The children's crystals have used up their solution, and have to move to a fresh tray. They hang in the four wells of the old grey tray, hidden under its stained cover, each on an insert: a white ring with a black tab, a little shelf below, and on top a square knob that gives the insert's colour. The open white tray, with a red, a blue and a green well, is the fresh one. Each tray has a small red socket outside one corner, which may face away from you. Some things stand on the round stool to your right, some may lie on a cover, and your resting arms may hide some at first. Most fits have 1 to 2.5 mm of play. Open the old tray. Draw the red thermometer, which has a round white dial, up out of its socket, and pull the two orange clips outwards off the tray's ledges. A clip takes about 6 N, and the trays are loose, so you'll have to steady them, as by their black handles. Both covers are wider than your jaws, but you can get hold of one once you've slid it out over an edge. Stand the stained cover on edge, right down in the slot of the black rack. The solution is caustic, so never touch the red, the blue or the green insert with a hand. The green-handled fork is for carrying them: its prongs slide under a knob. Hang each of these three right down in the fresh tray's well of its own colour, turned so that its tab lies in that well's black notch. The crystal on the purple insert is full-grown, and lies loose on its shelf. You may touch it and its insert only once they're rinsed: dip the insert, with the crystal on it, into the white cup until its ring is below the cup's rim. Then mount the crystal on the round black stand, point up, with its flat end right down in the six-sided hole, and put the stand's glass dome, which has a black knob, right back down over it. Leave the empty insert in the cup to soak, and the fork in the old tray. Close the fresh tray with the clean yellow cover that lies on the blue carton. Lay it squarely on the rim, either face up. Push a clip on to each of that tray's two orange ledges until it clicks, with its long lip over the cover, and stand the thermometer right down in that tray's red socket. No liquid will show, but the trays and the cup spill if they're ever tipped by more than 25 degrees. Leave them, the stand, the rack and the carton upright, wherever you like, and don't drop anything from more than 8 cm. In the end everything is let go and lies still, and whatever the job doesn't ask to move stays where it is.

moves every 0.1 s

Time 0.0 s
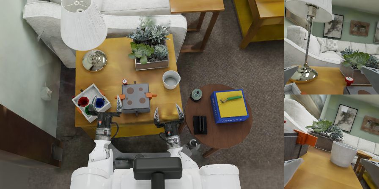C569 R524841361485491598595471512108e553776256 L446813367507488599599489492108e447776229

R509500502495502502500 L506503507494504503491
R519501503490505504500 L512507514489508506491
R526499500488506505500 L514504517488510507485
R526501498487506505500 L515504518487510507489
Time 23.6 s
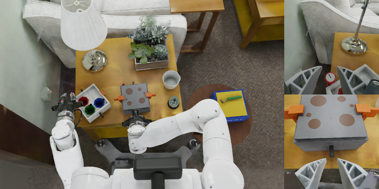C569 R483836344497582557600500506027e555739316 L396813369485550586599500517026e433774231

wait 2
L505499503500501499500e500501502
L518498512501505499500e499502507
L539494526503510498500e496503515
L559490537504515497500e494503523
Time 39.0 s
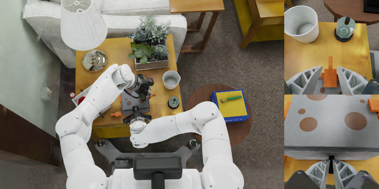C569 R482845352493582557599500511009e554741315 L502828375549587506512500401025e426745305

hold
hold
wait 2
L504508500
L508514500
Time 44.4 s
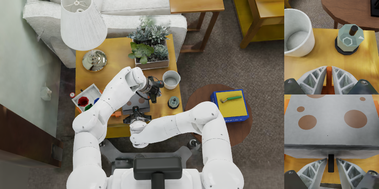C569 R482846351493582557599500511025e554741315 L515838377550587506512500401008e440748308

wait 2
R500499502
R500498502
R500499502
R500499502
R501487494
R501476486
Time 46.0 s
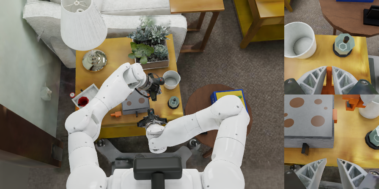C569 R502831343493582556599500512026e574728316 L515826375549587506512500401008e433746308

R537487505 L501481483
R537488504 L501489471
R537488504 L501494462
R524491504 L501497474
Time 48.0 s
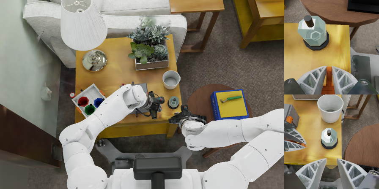C569 R538821344494582557599500511026e605710297 L515842357550586506512500401008e426756297

L501516498
L501513498
L501511498
L501507499
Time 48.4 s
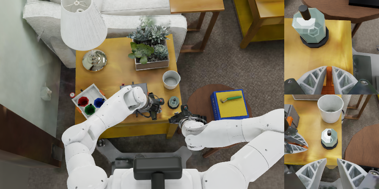C569 R538821344494582557599500511026e605710297 L515847357550587506512500401008e428757296

L501506499
L501506499
L501507499
L501508498
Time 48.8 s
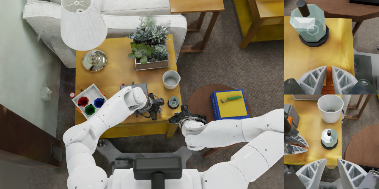C569 R538821344494582557599500511026e605710297 L515849357550587506512500401008e429757296

L501508498
L500506498
L501503499
hold
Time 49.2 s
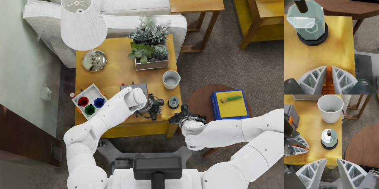C569 R538821344494582557599500511026e605710297 L515850357550587506512500401008e430758296

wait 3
R497494500503494498500 L500501499500500500519
R494488500506488495500 L500501499500500500519
R492487498507486494500 L500500499500500500514
R491488499507486495500
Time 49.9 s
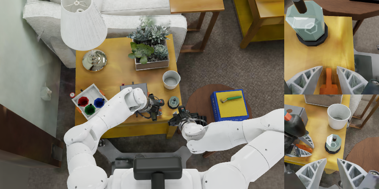C569 R536816344488577562596492527026e606709297 L516850356550586506512500401025e429758296

R490490498507487495500 L492488499
R489491499508487495500 L484476498
R487494498508486494500 L484470502502504502500
R486497497508486494500 L488470505505508505500
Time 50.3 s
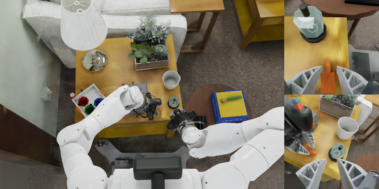C569 R531813344481570568588481544026e604708298 L511842355548588505508502400025e424754296

R484499496508486494500 L492472507507513507500
R483501495508486494500 L493475507507515508500
R483502496508486494500 L493475509508516509500
R483502496508486494500 L493475508508516509500
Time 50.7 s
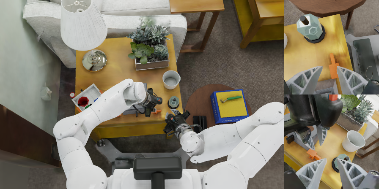C569 R524812344472563572576468557026e600710303 L508833357538592505486511401025e422747302

R483502496509487494500 L494475508508516509500
R482503496509487494500 L494475508508516509500
R482504495508487495500 L494476509508516509500
R482503496509487495500 L493478509508516509500
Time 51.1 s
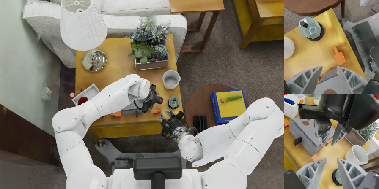C569 R517812343463555575561454564026e595713308 L504825360527596507463517409025e423738308

R483502496510487494500 L492480510508516509500
R482503495510487494500 L491481510508516508500
R481503496510487495500 L490483511508516508500
R481503496510487495500 L488486511508515509500
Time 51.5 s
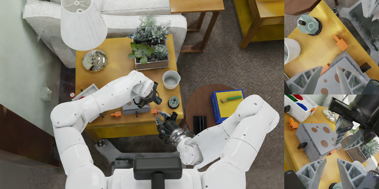C569 R509812342453547575545440566026e589716312 L500818363517598513441520422025e423731311

R481502496511488495500 L487488512508515510500
R481502495511488495500e491514503 L487489512507516509500
R481503494511488496500e493514501 L486491513507516509500
R483503496510489496500 L484493514507515509500
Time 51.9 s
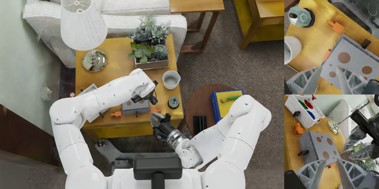C569 R502811341443538573530427561026e584721313 L495815368508598520422519440025e423726313

R482503496511489496500 L483495514507515509500
R481501496512489496500 L482496516508515509500
R483503495511490497500e495515498 L482498516508515509500e496485502
R484503496510491497500e498515496 L481499515507515509500e496485501
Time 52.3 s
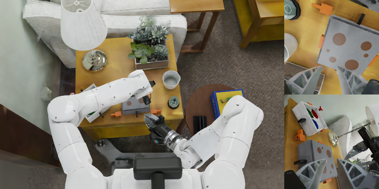C569 R494811340434528569517416551026e580725315 L488815374501596529409513461025e422721314

R489507497510493497500 L480498516507516510500
R488508497511492498500 L480498516507515509500
R486510496512491498500 L481498516507515509500
R487512495513490497500e494520494 L480499516507515509500
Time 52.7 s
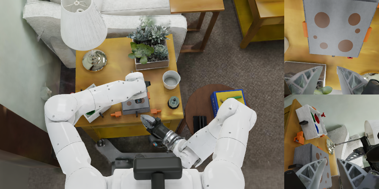C569 R489813339426519565509407537026e576731314 L480814381496592540401503484025e420718314

R487514495513490498500e495523491 L489499509504509505500
R491518497513491498500 L495499502
R491518496514491498500
R490516495512491499500
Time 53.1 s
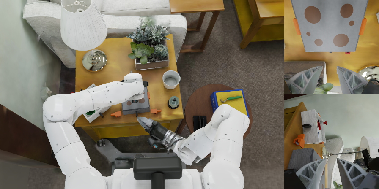C569 R485819339418508557503402518026e572739311 L478814382495591542401500489025e419717313

R492514494510493499500e496521488
R493512495508495499500e501519487
R499512498505497499500
R500510498504497499500
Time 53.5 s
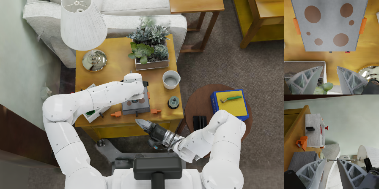C569 R483822338415504552500400507026e571746308 L478814382495591542401500489025e419717313

R497506498504497500500
R496507496504497500500e501511490
R496507496504497500500e503512489
R501509498503499500500
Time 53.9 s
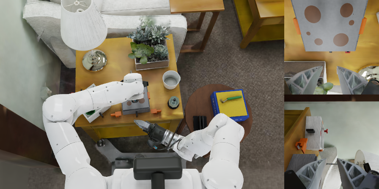C569 R482824338413500548500400501026e570749305 L478814382495591542401500489025e419717313

R501507498
R499502498
R499500498
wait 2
L500510504
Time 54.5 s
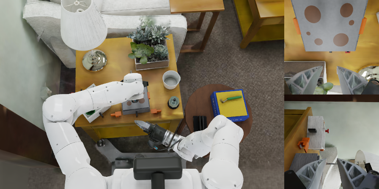C569 R482826338412500548500400500026e570750304 L479814383496591542401500489025e419717314

L499520509
L498528510
L498529509
L498529509
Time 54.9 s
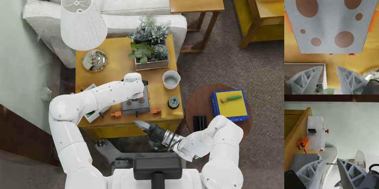C569 R482826338412500548500400500026e570751304 L478822387496590542401501489025e423721314

L498529509
L498527509
L498526509
L499521505
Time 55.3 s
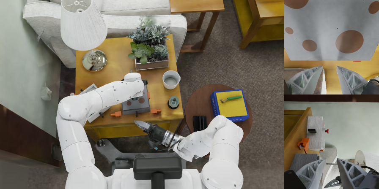C569 R482826337412500548500400500026e570751304 L478833392496591542401501489025e428726315

L499516500
L500509498
L500505498
L501502497
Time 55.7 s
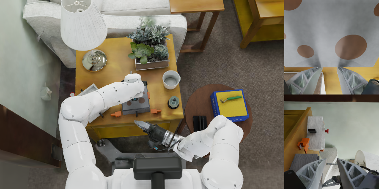C569 R482826337412500548500400500026e570751304 L477835392496591542401500489025e429728315

L501502494
L500502492
L499502492
L500503492
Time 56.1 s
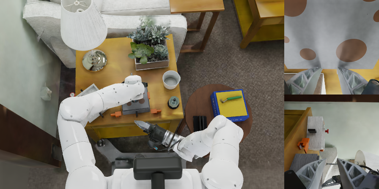C569 R482826337412500548500400500026e570751304 L478835390496591542401501489025e428728315

L500503491
L500505490
L500508491
L500508489
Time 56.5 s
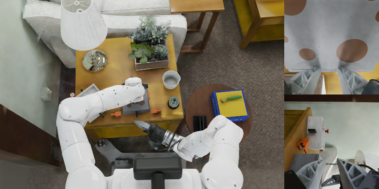C569 R482826337412500548500400500026e570751304 L478836388496590543401501489025e427728315

L501506488
L501504489
L500503489
L500503489
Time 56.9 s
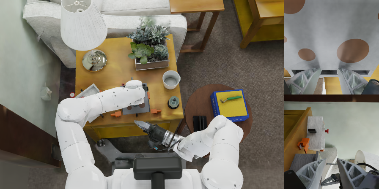C569 R482826337412500548500400500026e570751304 L479836385496590542401500489025e426728314

L500503489
L500503492
L499503495
L499503497
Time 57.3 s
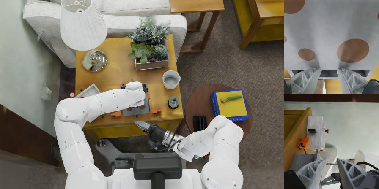C569 R482826337412500548500400500026e570751304 L479836383496590542401501489025e426728314

L499503497
L499503497
L499503497
L499503497
L499503497
L500502498
hold
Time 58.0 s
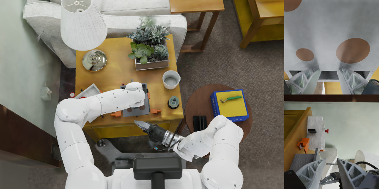C569 R482826337412500548500400500026e570751304 L479837382495591542401500489025e426728314

hold
hold
R499512507 L500495500
R499524513500499500500 L500489500
R499518509 L501489502
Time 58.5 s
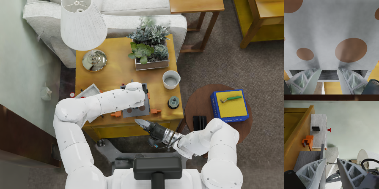C569 R482831341412500547500400500026e567754302 L478836381495591541401500489025e425727314

R498514507 L501482507
R498513510 L500477507
R499511510e495512488 L501478508
R497505509e498507492 L501487506
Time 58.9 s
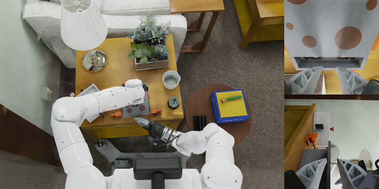C569 R481835344412499547501400500026e563759298 L478830382495591541401500489025e423725314

R501504511 L501494504
R500502512 L501496503
R499501507 L501496503
R499500506 L501496504
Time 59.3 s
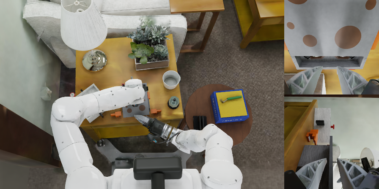C569 R481835348412499547501400500026e562760297 L478830382495591541401500489025e423724314

R499501506 L501496504
R499500508 L501496504
R499500507 L501496504
R500500507 L501496504
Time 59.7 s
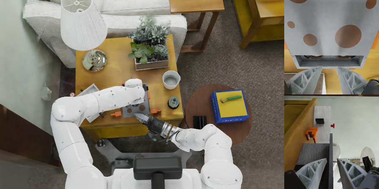C569 R480835350412500547501400500026e561760298 L478830382495591541401500489025e423724314

R500501507e502502497 L500498503
R500501505e503502496 L500499502
R502502502
R502502500
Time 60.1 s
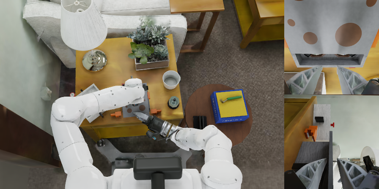C569 R480835351412499547501400500026e561760296 L478829383495591542401500489025e423724314

R501501501500500499475
R501501501500500499475
R501500501500500500487
hold
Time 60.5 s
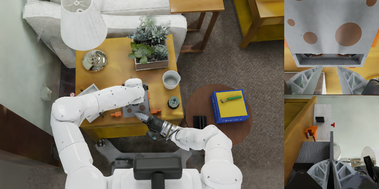C569 R480835352412500547500400500006e562760297 L478829383495591542401500489025e423724314

R501500501500501500495
R500500501500501500495
hold
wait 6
L486496500
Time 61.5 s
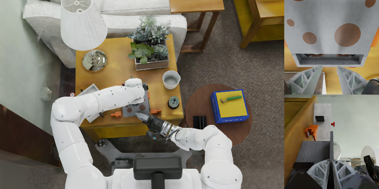C569 R480835352412500548500400500006e562760297 L478829383496591542401500489025e422724313

L471492500
L461490500
L476494499
L477494499
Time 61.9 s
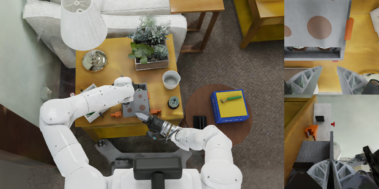C569 R480835352412500548500400500006e562760297 L467826384495591542401500488025e415721310

L471493499
L461491500
L476494499
L477494499
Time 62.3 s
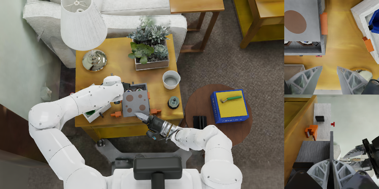C569 R480835352412500548500400500006e562760297 L456823384495591542401500488025e408718306

L471493499
L461491500
L476495499
Re505502496 L477495499
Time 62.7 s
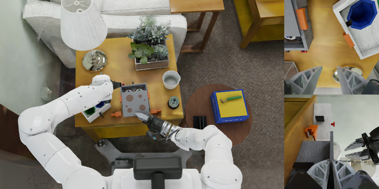C569 R480835352412500548500400500006e562760296 L445820384496591542401500489025e401714300

Re505502496 L471493498
R503501499 L461490500
R501501498 L476494499
R500493499 L477494499
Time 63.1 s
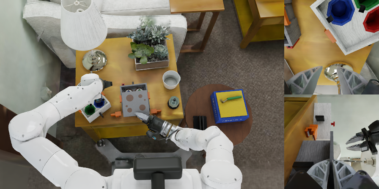C569 R480835352412500548500400500006e563761295 L434817384495591542401500489025e396712296

R500487499 L471493498
R501482501 L461491500
R502487503 L475495500
R502479503 L490498500
